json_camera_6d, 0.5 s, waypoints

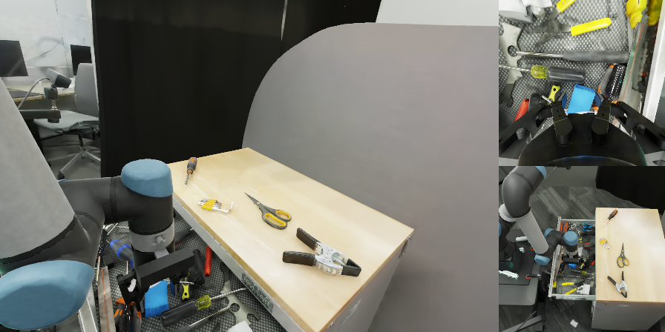R -193 276 518, -9 91 41, -79 18 -59, 59. Camera 390, 9 -91 -41
{"arm": {"position": [-0.193, 0.276, 0.518], "rotation": [0.609, 0.375, -0.699, -0.787, 0.181, -0.589], "gripper": 0.059}}

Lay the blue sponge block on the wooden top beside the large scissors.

{"arm": {"position": [-0.190, 0.274, 0.520], "rotation": [0.609, 0.375, -0.699, -0.787, 0.182, -0.589], "gripper": 0.054}}
